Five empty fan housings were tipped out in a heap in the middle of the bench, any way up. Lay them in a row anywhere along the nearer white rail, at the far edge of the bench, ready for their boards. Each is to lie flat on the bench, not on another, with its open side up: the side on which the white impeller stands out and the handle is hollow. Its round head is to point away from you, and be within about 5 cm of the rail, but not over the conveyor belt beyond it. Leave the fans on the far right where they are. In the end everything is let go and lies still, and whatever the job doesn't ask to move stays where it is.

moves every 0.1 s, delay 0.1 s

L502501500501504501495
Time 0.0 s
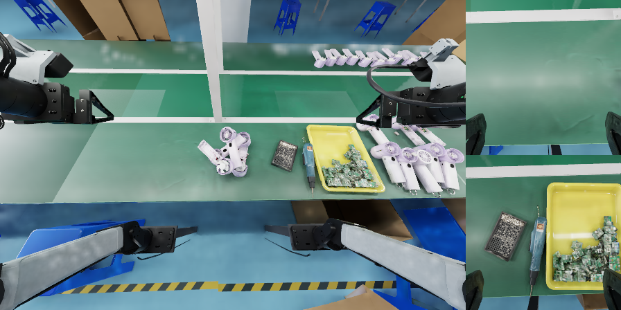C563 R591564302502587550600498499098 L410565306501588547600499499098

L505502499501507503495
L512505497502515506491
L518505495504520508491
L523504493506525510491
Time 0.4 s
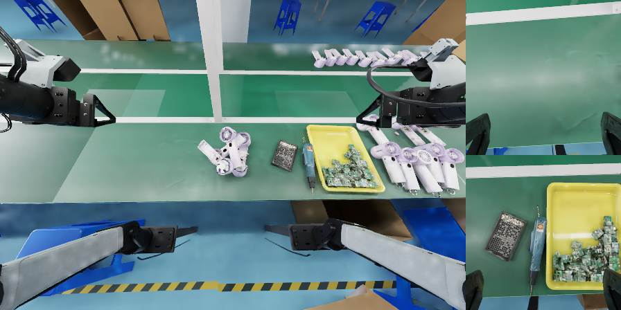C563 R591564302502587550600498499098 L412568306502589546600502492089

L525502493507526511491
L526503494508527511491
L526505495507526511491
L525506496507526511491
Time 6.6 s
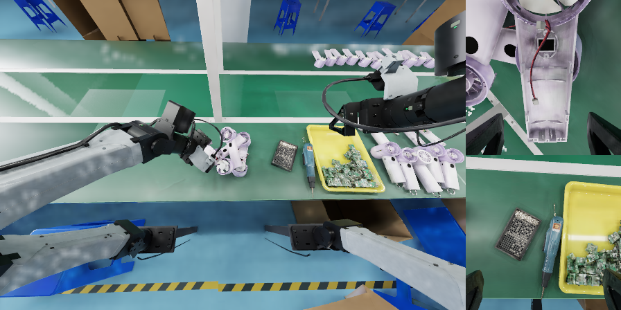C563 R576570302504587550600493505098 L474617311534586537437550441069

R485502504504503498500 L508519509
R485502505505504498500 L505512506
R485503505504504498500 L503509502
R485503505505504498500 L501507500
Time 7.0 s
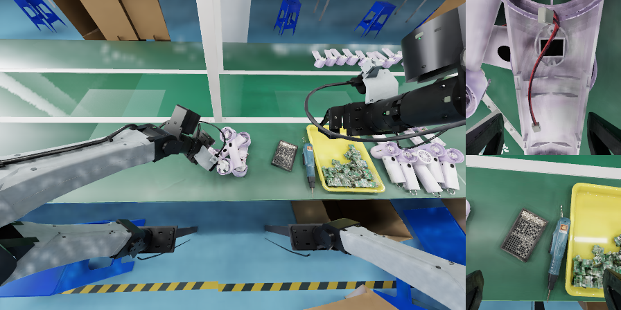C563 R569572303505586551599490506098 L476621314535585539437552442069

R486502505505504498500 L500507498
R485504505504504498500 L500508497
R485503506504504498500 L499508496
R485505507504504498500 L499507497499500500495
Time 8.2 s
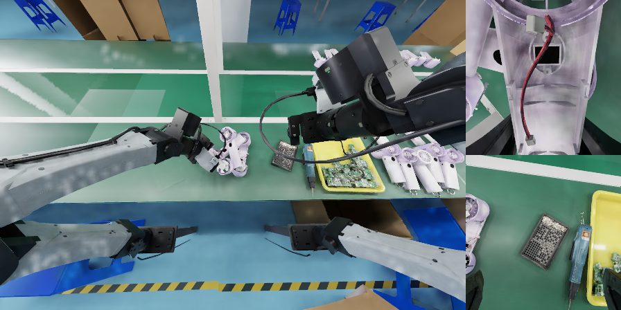C563 R552577304509583554598484508098 L476622313535585538437552442046

R484506506504503497500 L491458503499492499491
R484506506504503497500 L482462505498484497491
R484505506504503498500 L473472505496478496495
R484504506504503498500 L463486505493473497495
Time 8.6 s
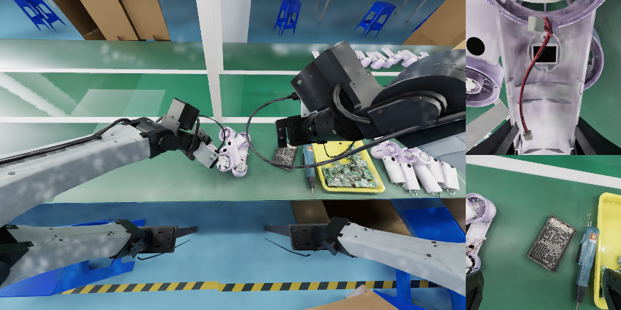C563 R546579304511583555598481509098 L474615314534586538442551436041

R483504506504503498500 L459492506493472497495
R482503506504503498500 L460493507493471496506
R482501507505503498500 L460492507494471496500
R482499507506503498500 L460493506495471496500
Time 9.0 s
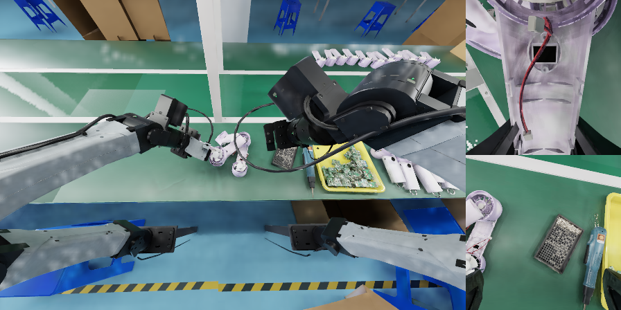C563 R540583304513583555597479510098 L463616316525589539463546419041

R482498507506502499500 L460493505495472496500
R481498507506502499500 L460493505495472496500
R481498507506502499500 L460494505494472496500
R481498507506502499500 L461494505494472496500
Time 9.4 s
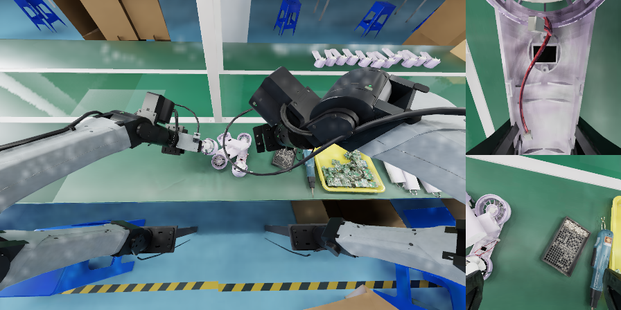C563 R534585305514582556597476510098 L451617318517591538489540409041

R481499507505502498500 L461495506494472496500
R481499507505502498500 L462495508494472496500
R481500506505502498500 L461497508494472497500
R482500505505502498500 L462498507493472497500
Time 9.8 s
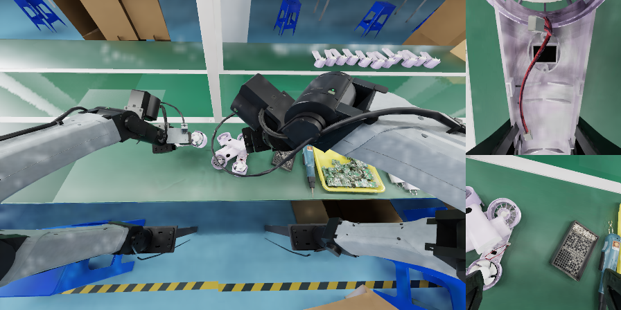C563 R527586306515580558596475511098 L440618320510593535516533407041

R483500505505502498500 L461498507493472497500
R482500506505502498500 L462497507493472497500
R482500505505502497500 L461498506493472497500
R482501505505502497500 L461498506493472497500
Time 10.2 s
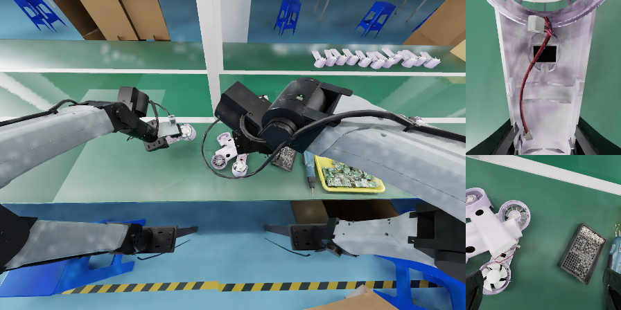C563 R520588307516579559596473511098 L427620323504596529546524415041

R483501504505502497500 L461498505493472497500
R485502504505502497500 L461498505493472497500
R484501504505502496500 L462498504493473497500
R484502504504502496500 L461499503492473497500
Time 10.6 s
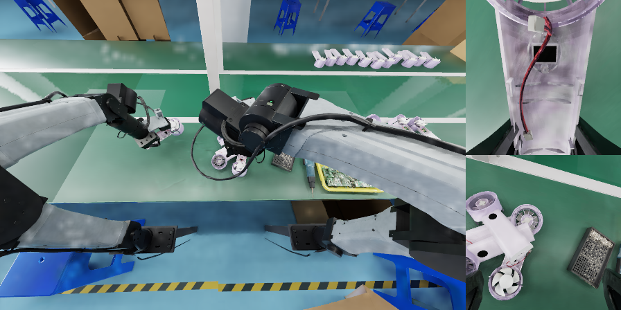C563 R514590307516578560595472511098 L417621325500597524566518427041

R484502503504501496500 L461499503492473497500
R485502502504501496500 L461499502492472497500
R486502502504501495500 L462499501491472497500
R484502503504501495500 L462499500491472497500
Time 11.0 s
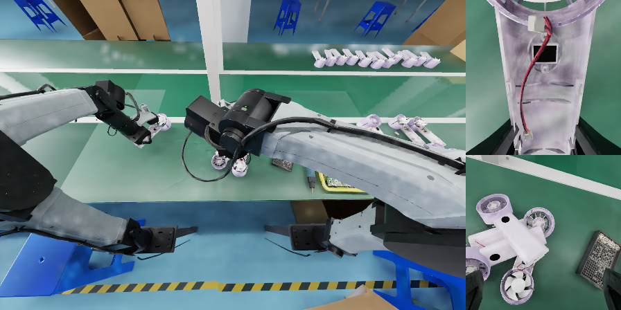C563 R507592308517577562595470512098 L403623329498599516586510450041

R485503503504501495500 L462499500491472497500
R486504503504501495500 L463500498490473497500
R487503502504501495500 L466499497490474497500
R491501502504502496500 L475498495492480498500
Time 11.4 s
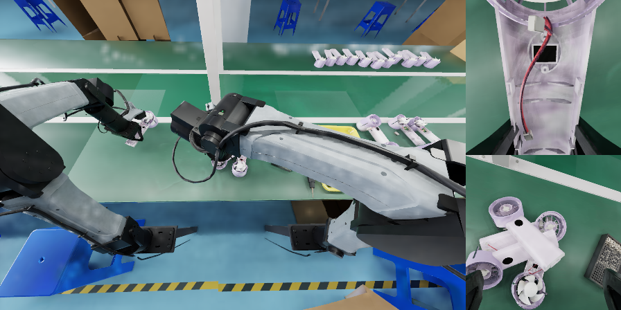C563 R502594309518576562594468512098 L393625332498600510596504471041

R491501502504502496500 L479498493492481498500
R492501502504502495500 L482498492492482498500
R492501502504501495500 L483498494493484498500
R494502501503501495500 L487501493494488499500
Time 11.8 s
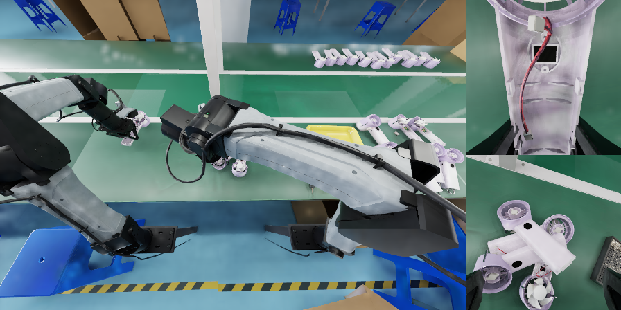C563 R497595309518575563594467512098 L387626333500600504599501490041

R496502501503501495500 L492503491495492499500
R496500501503501496500 L495504493496494500500
R496501501504501496500 L494504494496496500500
R496501501504501495500 L494506494496497500500
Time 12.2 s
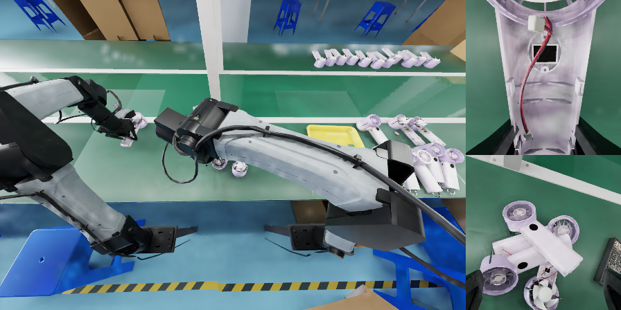C563 R495596309519575564593466512098 L386628332501600502600499497041

R497501501503501495500 L494507494497498500500
R498500501503501496500 L494504495
R502499501503501496500 L494502495
R503499501503501496500 L494501495
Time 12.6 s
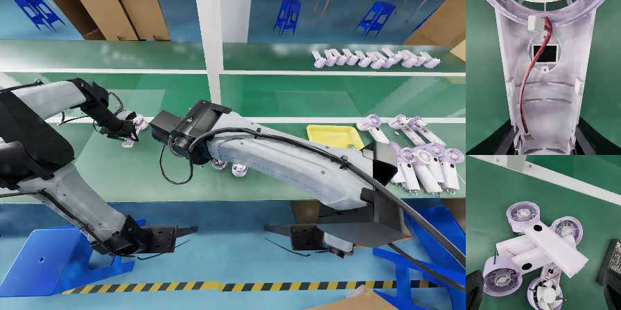C563 R493597309520574564593465512098 L385630332501600501600499499041

R503498501503501496500 L495501494
R503499501503501496500 L495501494
R502499501503501497500 L495501494
L496500494
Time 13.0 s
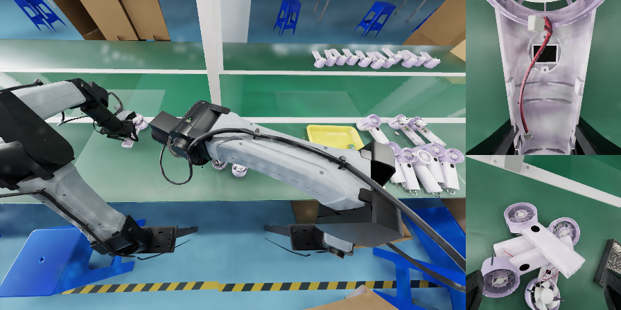C563 R493596309521573565592463511098 L385630332501600501600499499041

L497500495
L500500496
L501500497
L501500498
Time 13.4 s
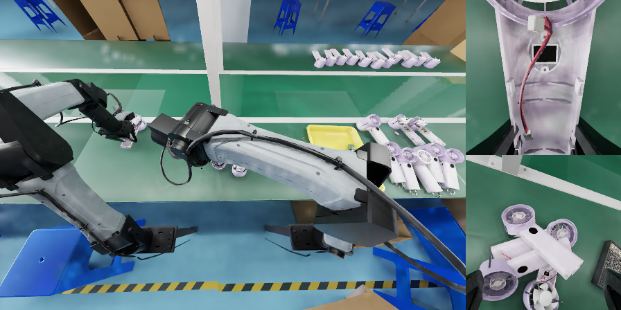C563 R493596310523571566592462510098 L384630331501600500600499500041

hold
hold
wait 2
R501502500496498501495 L500504502
R503503500493496501495 L500509502502500501500
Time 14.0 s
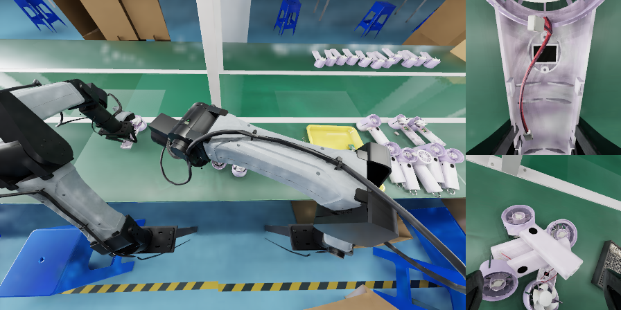C563 R493596310523571566592462510096 L384630331501600499600499500041

R508506501487491501491 L500518504503500501500
R512508501481488502491 L500525505504500501500
R517507503478486504491 L499518508505500501500
R516501503478485506491 L498511510505500501500
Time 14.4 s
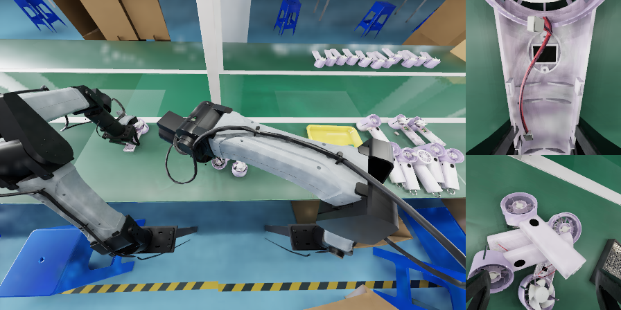C563 R496600310521578559590461520085 L385635329502600498600498500041

R514501500477483507491 L497506510505500501500
R511503498477482507491 L497506510504500501500
R511506496476481507491 L497506509504500502520
R512507496476481507495 L496506509504500502520
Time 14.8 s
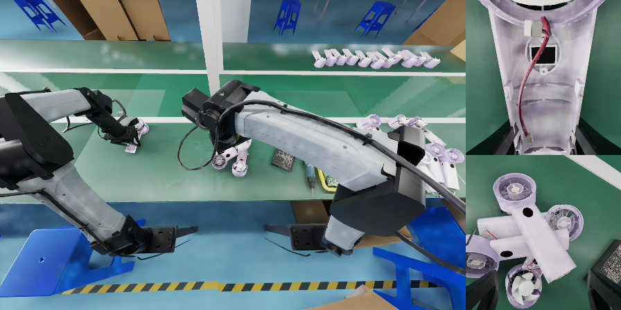C563 R502603313514589543588469536072 L385636329502600499600498500044

R513506495475480508500 L497504507503500501512
R515506494475480507500
R512508493475480507500 L501490499
R509511493476480507500 L501481498
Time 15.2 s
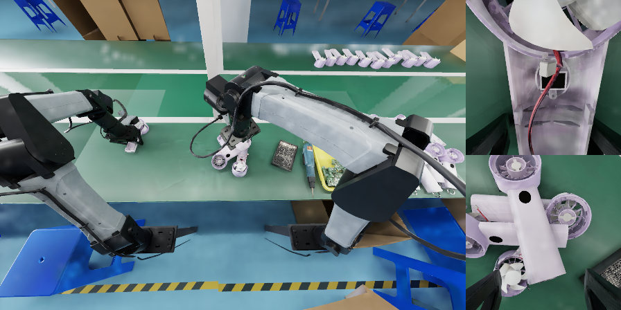C563 R509606315506597523583483553068 L384638332500600503600500500060

R503522492479483506500 L501466497
R501530490482486505500 L501453498
R498523490487490505500 L501458497
R497523491491493505500 L505462494500499498500
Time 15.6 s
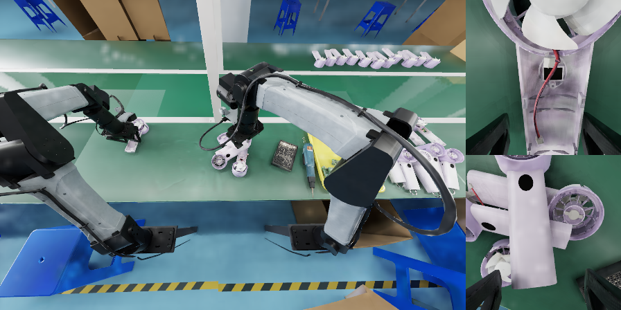C563 R512612315502600506575495565068 L383631334500600503600500500060

R495525495495496505500 L508464491501498496500
R496523496496497505500 L516464491503496493500
R495516498497498505500 L522463493506495490500
R494507500498498506500 L529464493507494488517
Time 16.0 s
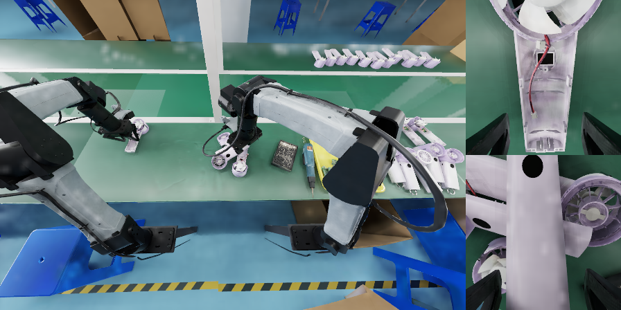C563 R512618314502600503574496567068 L385628332504600501600496502060

R494504499498498505500 L534469491506494486517
R496504497497498505500 L538473489505493484508
R498504496496498504500 L540475489505493484500
R498504495496498504495 L542474490506494484500
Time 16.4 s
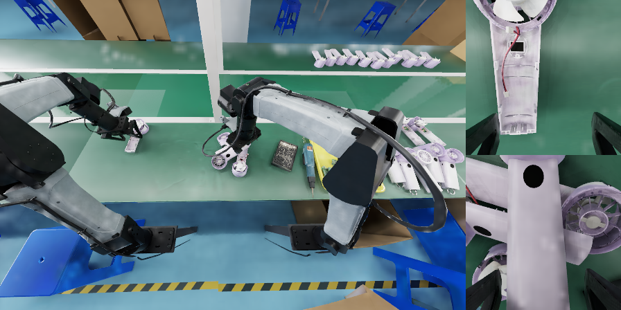C563 R511619315501600505574496567068 L392623330514599507599485508076

R498504495496498504495 L543472493507494484500
R499503496497499503491 L542471496508494484500
R499500498498499503491 L540472497509493484500
R499498500499500502491 L540472497509493484500
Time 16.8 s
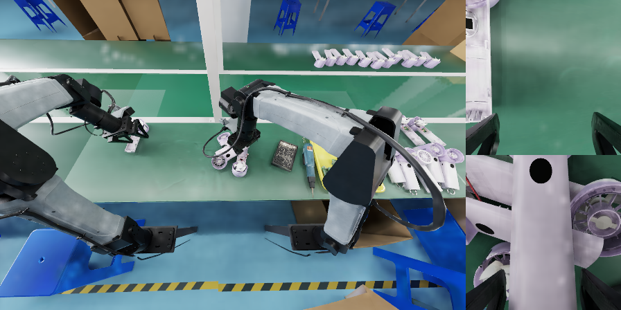C563 R511620314499600501573500568059 L402619326527596511595472514076

R499498500500500501491 L540472497509494484500
R500494500500500500491 L539472498509494484500
R500491500501500500491 L539472498509494484500
R499476500501500501491 L539472497509494484500
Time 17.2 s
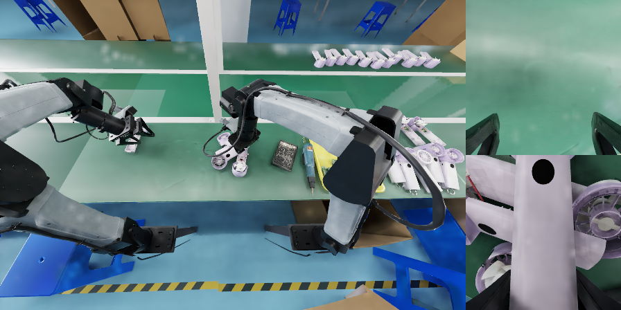C563 R510620314497600500573502568045 L412616324538591517589459519076

R498462500501501501491 L540472497509494484500
R497455499498504507491 L540471498509494484500
R498460496495507511495 L539471498509494484500
R500473491490510515495 L538472498509494483500
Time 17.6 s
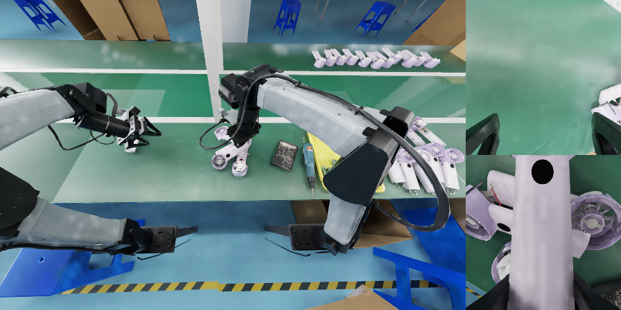C563 R508610315491600501574506567040 L424612321549583524580445523076

R498477490489512519495 L538472498509493483500
R493475490491513523506 L538471498509494483500
R489474490492513525500 L538470499509494483500
R485475492493513526500 L537470500510494483500
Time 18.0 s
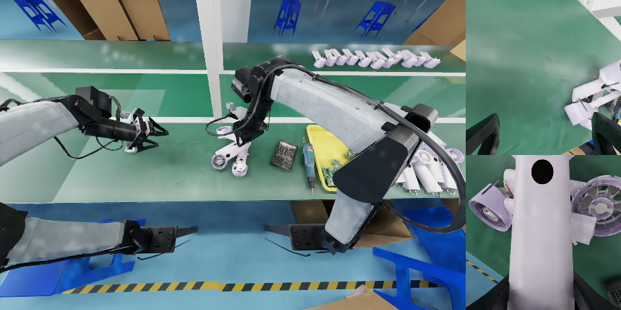C563 R510608312477597491578524557040 L432609319557576531572436526076

R482475495493514527500 L536471499510494483500
R482476496493514527500 L536470499510494483500
R481475498493514528500 L536469500510494483500
R481473499493514528500 L536468501510494483500
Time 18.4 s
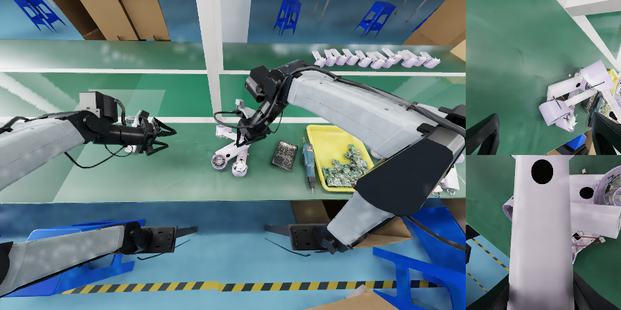C563 R508606309455589487578546543040 L442606317564567538561426528076

R481471500493513529500 L535468501510494483500
R481470500494513529500 L534468501510494483500
R481470500494513529500 L533467501511494484500
R481468501494513529500 L533467501511494484500
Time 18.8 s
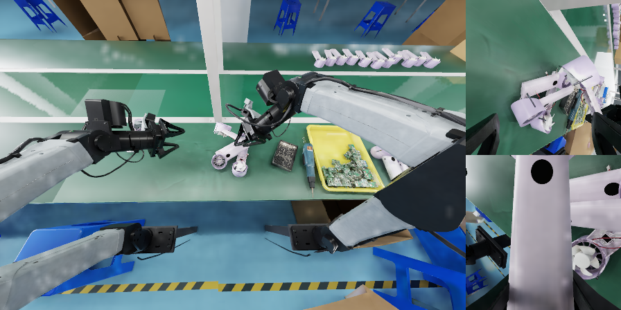C563 R505603307433573488569568524040 L454602314570555546546416529076

R481467502495513530500 L532466501511493484500
R482466504495513530500 L530466502511492484500
R483464504495513530500 L529466503512491484500
R482462506496513530500 L529465504512491484500
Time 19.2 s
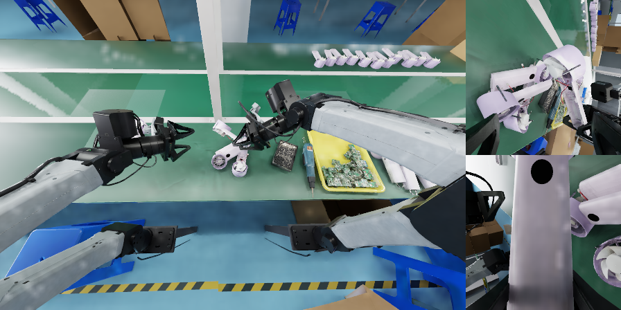C563 R502601304417555493555583506040 L464599311574543551533410528076

R483460506497513531500 L528464504513491484500
R484459507498512530500 L526462504513490484500
R485458508499511528500 L522463504513491485500
R486457508502508525500 L517463505512491487500
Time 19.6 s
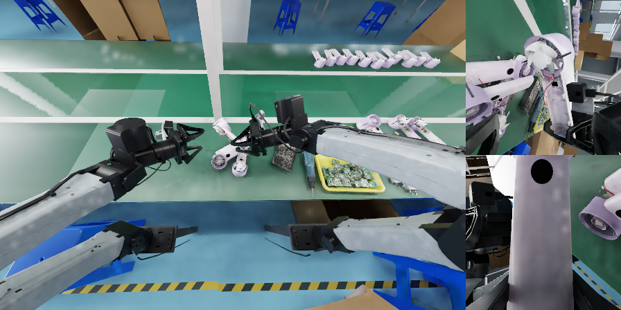C563 R500600304407538501538592492040 L473597310575534556523406526076

R488458506503507522500 L513465505511492488500
R489460504504506520500 L510468504511493489500
R490462501504505518500 L508473503510494490500
R491465501505505516500 L507475502509495491500
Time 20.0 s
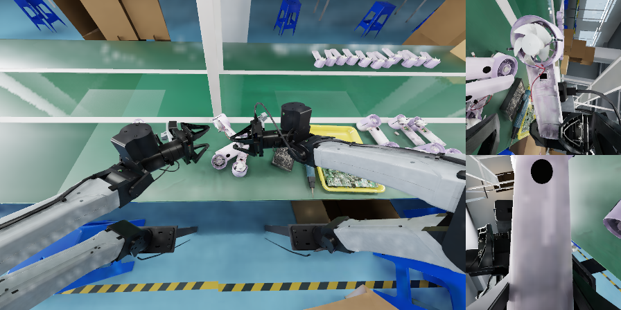C563 R498597305403523508522596484040 L478593310575525562513404523076

R492467502505505515500 L508476502508496491500
R493470503505506515500 L508478501508496491500
R494472503504507516500 L508480500508496491500
R495476503504506513500 L505481500507497493500
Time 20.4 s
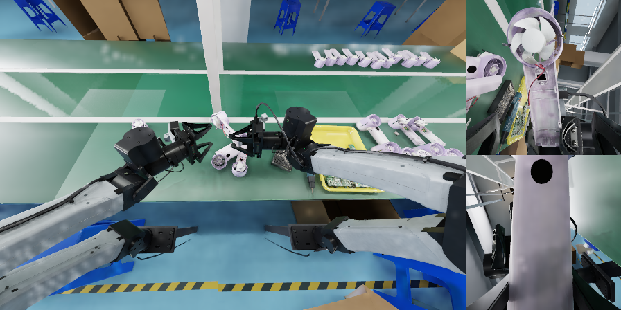C563 R497593304402513512511598481040 L481591310574519565507402521076

R495479504504505510500 L503480501507498494500
R495481505505504507500 L501480502507498495500
R496484504505503505500 L501483501506499496500
R496487503505502504500 L501485500506500497500
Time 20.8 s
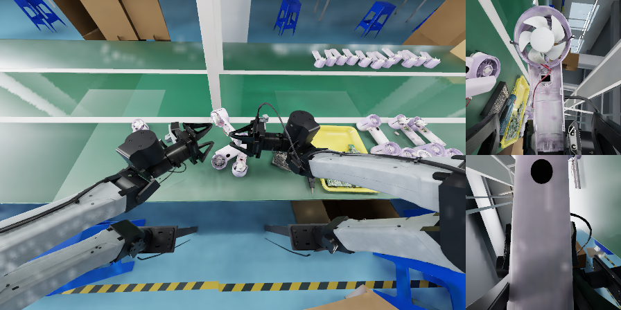C563 R496590304401507514504598481040 L481590310572516567503402520076

R496488502505502504500 L501486499505500497500
R497489502504501503500 L501487499505500498500
R498492502503501503500 L501490498503500498500
R499495502 L500493499
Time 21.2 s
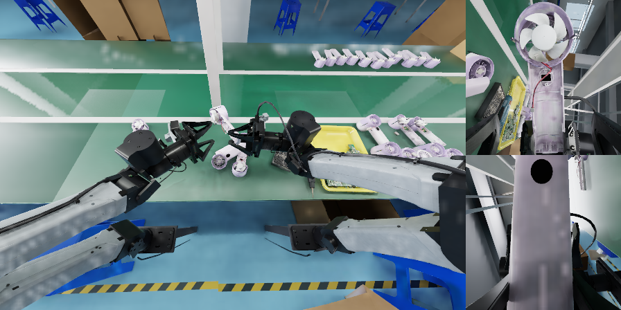C563 R496588305401504516502599483040 L482588310573513568502401517076

R499497502 L500494499
L500497499
hold
hold
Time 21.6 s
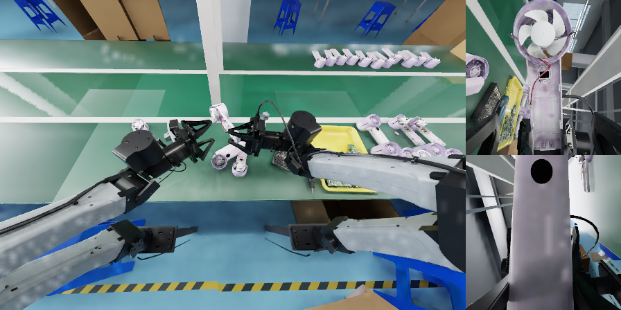C563 R495587305401503516500599485040 L482587310573511568501401515076

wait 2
L501501502500501501500
L502501503499502500500
L504502508499504500500
L507503514498506500500
L512502520498508500500
L515497523499509499500
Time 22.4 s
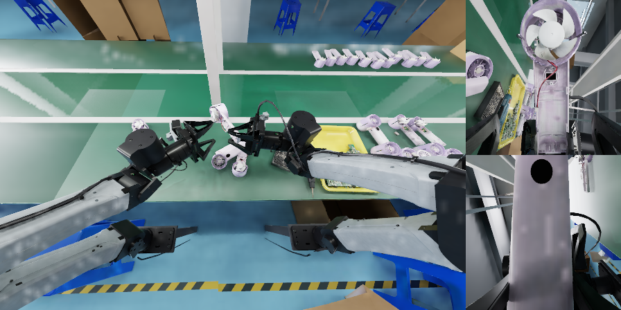C563 R495587305401503516500599485040 L483590313574514565502402519076

L519492522501509498500
L520492521501509498500
L519492518501507498500
L518492517501505498500
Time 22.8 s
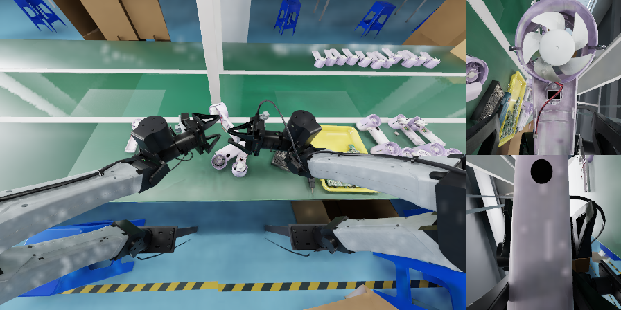C563 R495587305401502516500599485040 L488590318578514560503402520076

L516493515501503498500
L517494514
L515496512
L514497510
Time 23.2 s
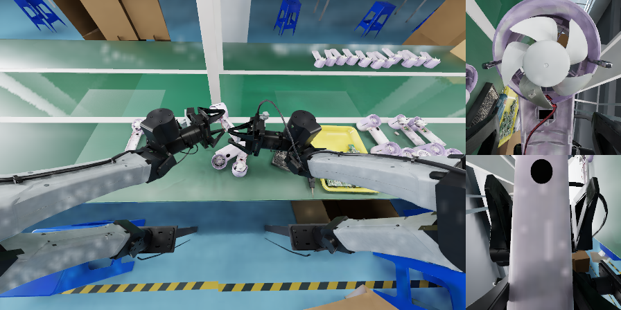C563 R495587305401502516500599485040 L493588323580513558502402519076

L509497509
L506497507
L504497507
L504497506
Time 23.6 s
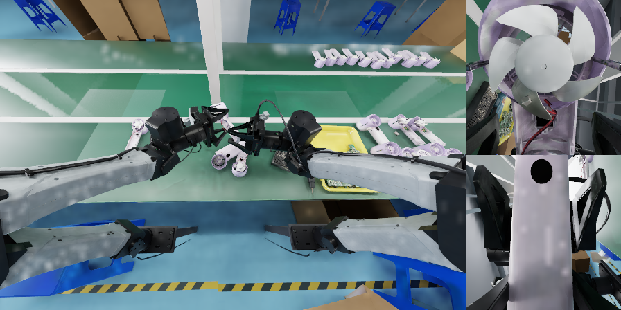C563 R495587305401502516500599485040 L494588323581513558502402519076

L504497506
L504498506
L503498505500500500495
L501499503500500500495
L500500501500500500491
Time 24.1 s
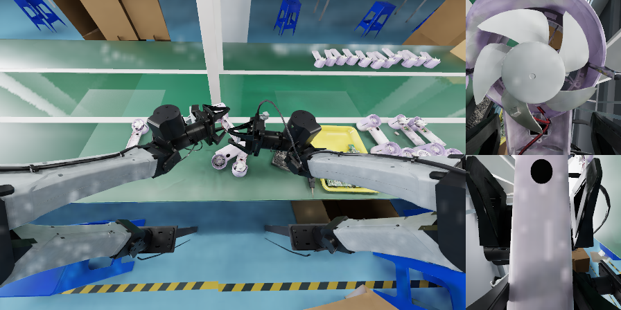C563 R495587305401503516500599485040 L495588325581512558501402519073

L500502500500500501491
L500502500499500501491
L500502500500500501491
L500502500500500501491
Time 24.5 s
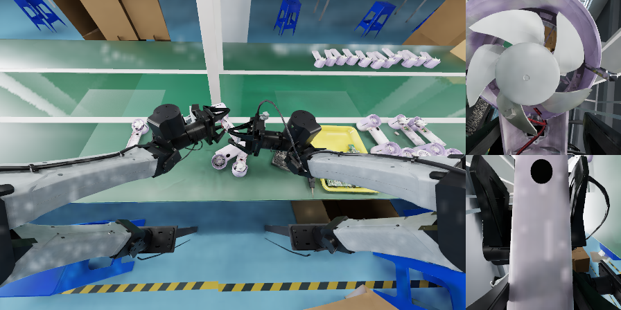C563 R495587305401503516500599485040 L495587325581512558501402519060

L500502500499500501491
L500502500500500501491
L500501500500501500491
L500500500500501500491
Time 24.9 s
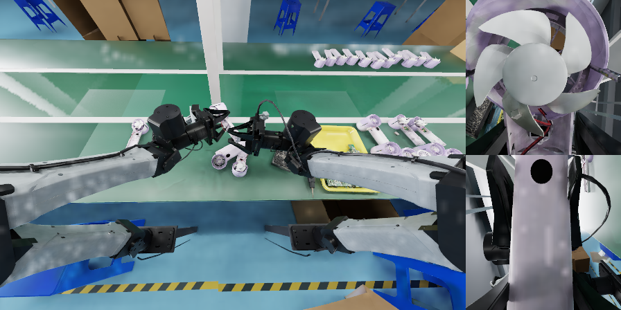C563 R495587306401502517500599485040 L495588325581513558502402520045

L500499500501500500491
L499497500501500500491
L499497500501500500491
L500497500501500500495
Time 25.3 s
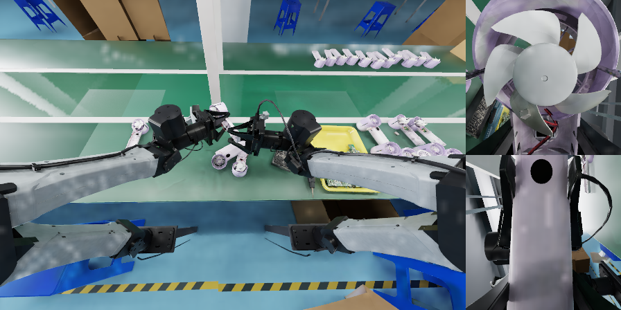C563 R495587306401502517500599485040 L495589325581513558502402520040

L500497500501500500495
R500501499500500499528 L500497500501500500495
R501501499500500499528 L500497500501500500506
R507501498500500499516 L493499500
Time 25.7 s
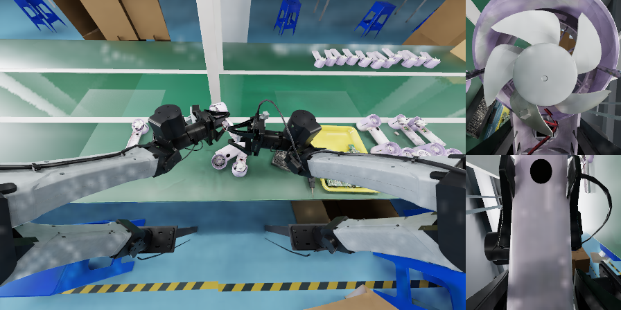C563 R495587306401503517500599485059 L495589325581513558502402520040

R514500497 L487501499
R526500495500501498500 L477506499499502503500
R537500492500502497500 L467510499498503507500
R534501492498505492500 L460517498497506514500
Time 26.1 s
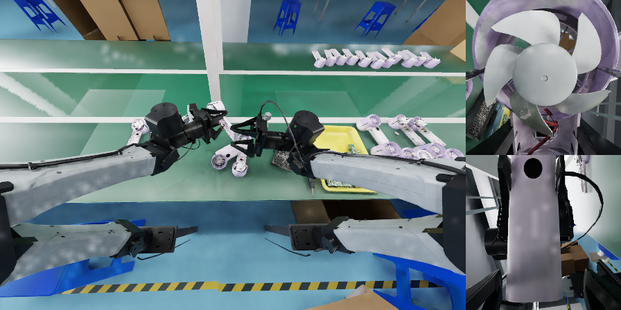C563 R499588305402504518501599484067 L491588327580514559503402518040

R524505491496507487500 L460524497495510520500
R512509492496505488500 L475522493494510517500
R506516497494508486500 L477520494494511517500
R502518501493510485500 L474523493494512518500
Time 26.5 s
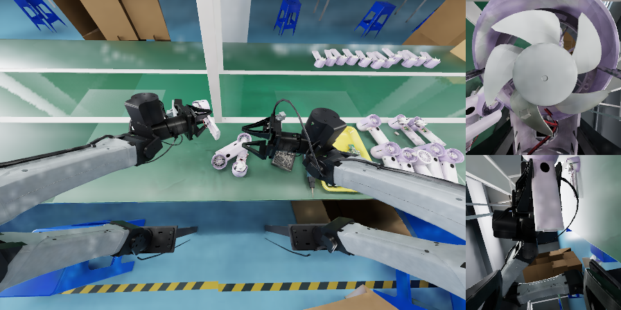C563 R506586303403512523508598484067 L478592330578528556519404520040

R500513501494510486500 L475520493494511516500
R501507501496511486527 L469524496493510517500
R502508502496512485527 L468531494491511519500
R502508502497511486513 L472532494491510516500
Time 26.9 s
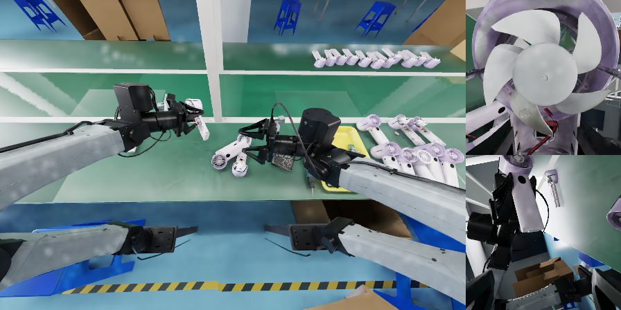C563 R505590302408526529520595476087 L469593332576541551537409519040

R503509502497512485500 L469534493490509517500
R503510503496513484500 L468534491490510518500
R504507503497512486500 L472529492490509515500
R504506503497513486500 L468529494491509517500
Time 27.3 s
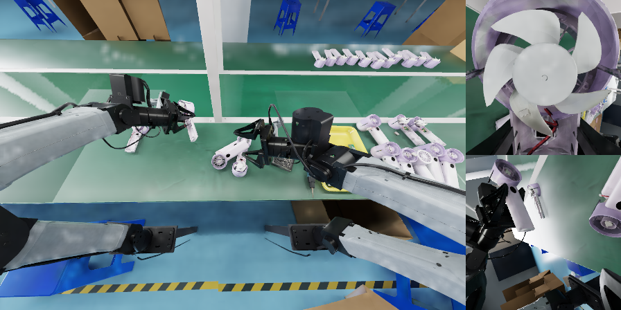C563 R504593301416540535531590470093 L459599335570556544554418519040

R506507503497514485500 L465532493490509519500
R505505502497512486500 L469529493490508517500
R506505503496513486500 L465531493490507518500
R506508503495515485500 L463531492489508519500
